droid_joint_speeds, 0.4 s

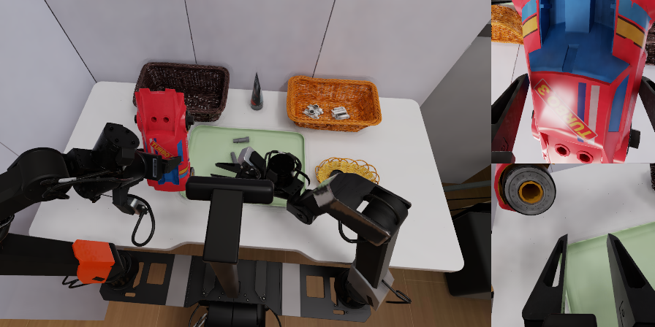R joints 51 108 -34 -67 24 2, 232 63 140, 24 96 -13, 96 -26 -12, 31. L joints -55 70 -77 50 25 145, 207 180 244, 68 -29 -67, 22 96 -18, 90. Camera -109 -34 799, 49 3 -87, 8 -100 1

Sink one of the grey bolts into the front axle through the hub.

[0.16, -0.05, -0.12, 0.46, -0.79, 0.14, 0.68, 0.00, -0.01, 0.00, 0.00, 0.00, 0.00, 0.47]
